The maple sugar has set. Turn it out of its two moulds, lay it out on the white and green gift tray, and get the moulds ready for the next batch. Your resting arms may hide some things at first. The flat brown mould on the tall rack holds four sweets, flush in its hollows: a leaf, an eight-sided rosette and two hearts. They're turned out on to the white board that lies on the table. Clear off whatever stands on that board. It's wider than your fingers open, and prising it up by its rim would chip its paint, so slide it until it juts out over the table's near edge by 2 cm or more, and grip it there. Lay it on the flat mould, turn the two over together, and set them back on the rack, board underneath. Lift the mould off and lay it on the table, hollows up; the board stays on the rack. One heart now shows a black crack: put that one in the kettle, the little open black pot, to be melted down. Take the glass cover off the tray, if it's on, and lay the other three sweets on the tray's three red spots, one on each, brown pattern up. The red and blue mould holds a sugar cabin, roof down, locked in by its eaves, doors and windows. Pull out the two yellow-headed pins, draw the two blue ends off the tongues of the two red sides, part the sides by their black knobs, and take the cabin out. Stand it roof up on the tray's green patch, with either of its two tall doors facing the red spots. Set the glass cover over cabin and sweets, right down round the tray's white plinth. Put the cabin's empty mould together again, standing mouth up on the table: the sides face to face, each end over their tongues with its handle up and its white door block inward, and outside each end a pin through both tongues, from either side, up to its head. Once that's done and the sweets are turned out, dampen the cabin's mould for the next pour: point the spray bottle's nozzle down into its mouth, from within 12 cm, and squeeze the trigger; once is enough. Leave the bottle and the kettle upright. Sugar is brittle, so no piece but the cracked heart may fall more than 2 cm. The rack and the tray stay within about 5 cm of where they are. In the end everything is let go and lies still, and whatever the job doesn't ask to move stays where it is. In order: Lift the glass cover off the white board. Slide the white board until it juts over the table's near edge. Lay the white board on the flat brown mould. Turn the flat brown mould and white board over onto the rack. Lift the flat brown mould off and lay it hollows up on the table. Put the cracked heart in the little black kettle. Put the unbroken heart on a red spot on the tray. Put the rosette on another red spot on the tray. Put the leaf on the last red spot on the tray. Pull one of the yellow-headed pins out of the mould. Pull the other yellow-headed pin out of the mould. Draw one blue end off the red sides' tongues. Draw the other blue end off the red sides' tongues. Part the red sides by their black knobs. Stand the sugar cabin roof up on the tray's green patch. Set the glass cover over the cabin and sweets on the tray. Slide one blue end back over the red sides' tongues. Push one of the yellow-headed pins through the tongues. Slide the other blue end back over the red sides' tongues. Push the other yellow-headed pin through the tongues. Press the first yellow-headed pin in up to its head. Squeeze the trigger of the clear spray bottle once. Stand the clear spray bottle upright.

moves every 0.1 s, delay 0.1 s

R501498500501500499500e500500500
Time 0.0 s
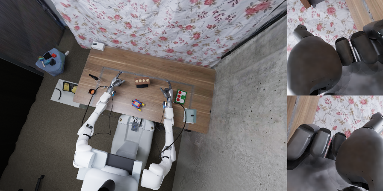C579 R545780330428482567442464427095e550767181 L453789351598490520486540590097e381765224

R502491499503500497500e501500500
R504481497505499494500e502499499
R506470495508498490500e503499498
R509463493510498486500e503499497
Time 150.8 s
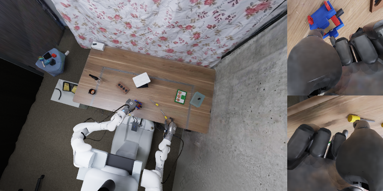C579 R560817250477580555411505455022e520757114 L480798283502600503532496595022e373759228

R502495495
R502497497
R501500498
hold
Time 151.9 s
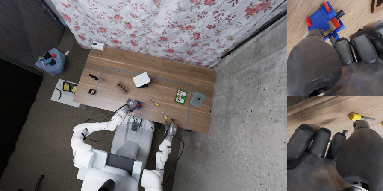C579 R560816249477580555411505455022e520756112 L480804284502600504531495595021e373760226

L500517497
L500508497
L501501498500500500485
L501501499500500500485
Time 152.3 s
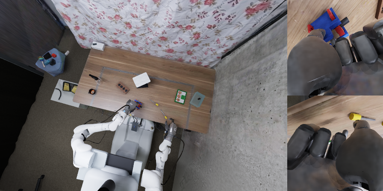C579 R561816249477580555411505455022e520756112 L479809284502600504531496595013e373761224

L501501498499500500494
L501501499499500500494
L501501499500500500494
L498500496
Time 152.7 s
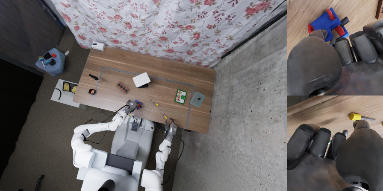C579 R560816249477580555411505455022e520756112 L479810283502600504531496595009e373761224

L496499493
L493500488
L491500486
L490501485
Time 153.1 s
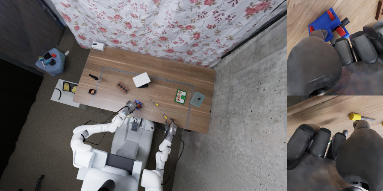C579 R560816249477580555411505455022e520756112 L478809280502600504531496595009e372761222

L491501487
L493501489
L495501493
L496501495
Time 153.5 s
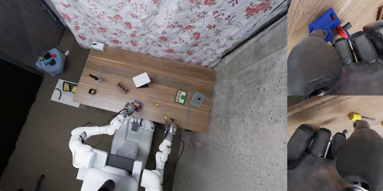C579 R560816249477580555411505455022e520756112 L475809276502600504531496595009e369760219

L495500495
L495499494
L495500493
L496500494
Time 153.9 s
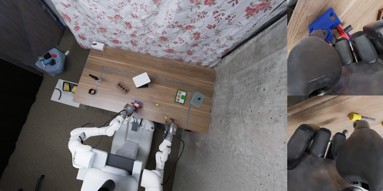C579 R560816249477580555411505455022e520756112 L474809273502600504531496595009e367760218

L497501496
L498500499
hold
hold
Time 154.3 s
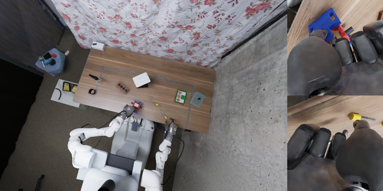C579 R560816249477580555411505455023e520756112 L473810272502600503531496595009e366760217

hold
L499500501500500500516
L499500501500500500516
L500499501500500500509
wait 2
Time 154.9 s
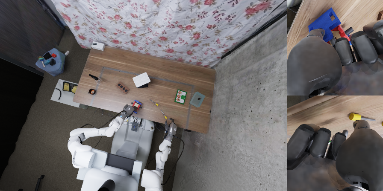C579 R560816249477580555411505455023e520756112 L473810272502600503531496595019e366759217

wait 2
L500485501500500500505
L500470501500500500505
L506465511500500496500
L511470519498501494500
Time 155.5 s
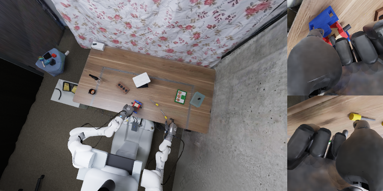C579 R560816249477580555411505455023e520756112 L473803272502600502531498595023e367759220

L513478529497501492500
L516483536496501490500
L514488537496500491500
L508491526498500494500
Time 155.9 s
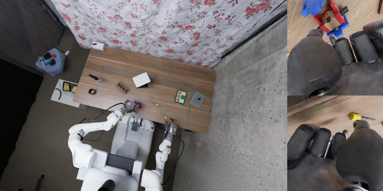C579 R560816249477580555411505455023e520756112 L479796281514599494533501594023e367756225

L509494521498500495500
L511498519497501494500
L511498521498500494500
L507498518498500496500
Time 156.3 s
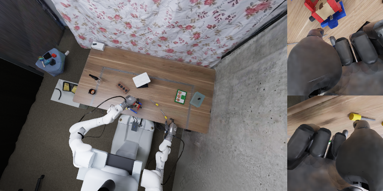C579 R560816249477580555411505455023e520756112 L484794289522597490534502594023e369756228

L505504510498500497500
L503506507
L502509503
L502509501
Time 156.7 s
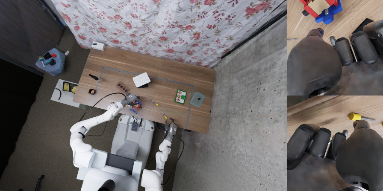C579 R560816249477580555411505455023e520756112 L485795294525596489534502594023e370756229

L502510500499501499500
L502510500
L501510501
L501506500
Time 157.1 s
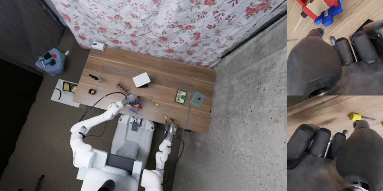C579 R560816249477580555411505455023e520756112 L486798294526596488535502594023e371757228

L501503498
L501502498
L501502498
L501502498
L501502498
hold
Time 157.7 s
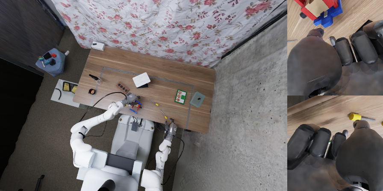C579 R560816249477580555411505455023e520756112 L486799294526596488535503594023e371757228

hold
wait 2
L500513500
L499526500
L498531498499499500491
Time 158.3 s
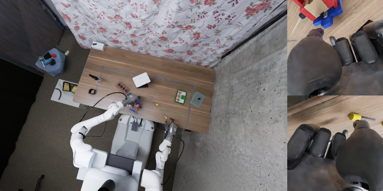C579 R560816249477580555411505455023e520756112 L486802295527596488535502594023e371758227

L498529497499499500491
L499516498
L499507498
L500500500500500500485
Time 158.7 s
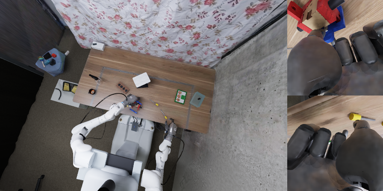C579 R560816249477580555411505455023e520756112 L486811294527596488534503594016e371759225

L500499500500500500485
L500500501500500500494
L500500501500500500494
L500499500500500500494
L500499502500494500494
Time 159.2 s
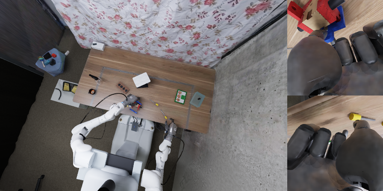C579 R560816249477580555411505455023e520756112 L486811294527596488534503594009e372760225

L501498504500488500494
L506499504499491499494
L509499504499497499494
L507499511
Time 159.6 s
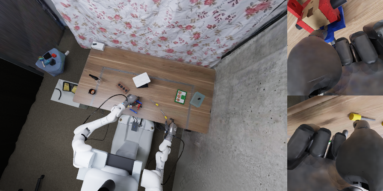C579 R560816249477580555411505455023e520756112 L486811296528596490524503597009e375762224

L506498513
L505498511
L504499506
L503499506
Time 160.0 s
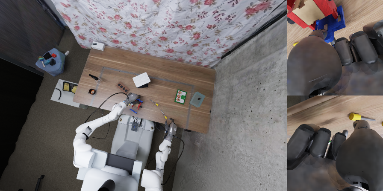C579 R560816249477580555411505455023e520756112 L488811300528596491523503597009e378762226

L504499506
L504498508
L504499508
L504499507
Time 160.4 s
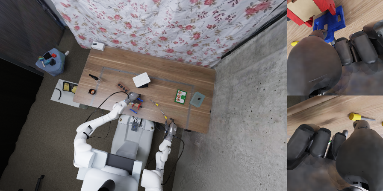C579 R560816249477580555411505455023e520756112 L489811302528596491523503597009e379762227

L502499504
L501498501
hold
hold
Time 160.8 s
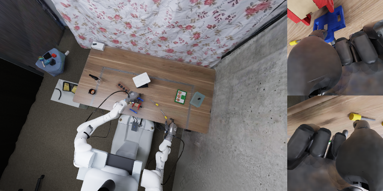C579 R560816249477580555411505455023e521756112 L490810303528596491523503597009e380762228

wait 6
R492498506502495506506 L500501501500500500520
R483497512504490512506 L500501501500500500520
R483494516505488513500 L500494500500500500512
R483494516504488513500 L500488500
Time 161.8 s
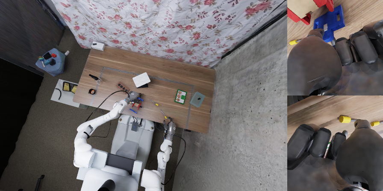C579 R555816252462574555415496447027e524756113 L490810303528596490523503597022e380762229

R482494517503487513500 L500481501
R480493518503487513500 L499478503
R479493520502486512500 L498479501501500500505
R477493521501485512500 L496482499501501500505
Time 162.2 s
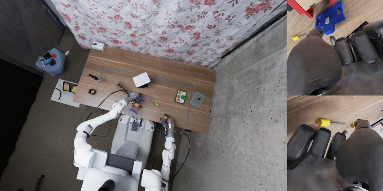C579 R545814258438562548429482432027e532759119 L490804303528596490523503597023e379761230

R476492523498485510500 L493488495500501500506
R473493523495484508500 L491491492500502500500
R482494516497490504500e512509523 L493496494
R483493517495491501500e511508524 L490499490500502501507
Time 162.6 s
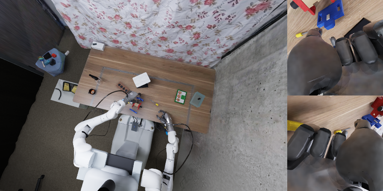C579 R535811265422554531447471420028e541762130 L488798301528595490525503597029e376759230

R475495519490489502500 L487499485499503500507
R480490518494491501500 L489500488
R479490518493493499500 L488501489500502501514
R474494518487492498500 L487500486500503501514
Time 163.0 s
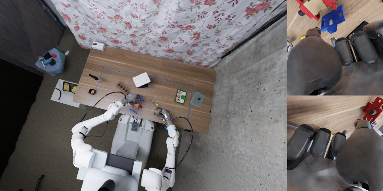C579 R528811271418555516457460419028e546765140 L484797296528595489529503596038e371758228

R476490518491493499500 L489501488500503500507
R476489520490496497500 L490504490
R473493519485498496500 L490506489499502501500
R476489517491497497500 L493506491
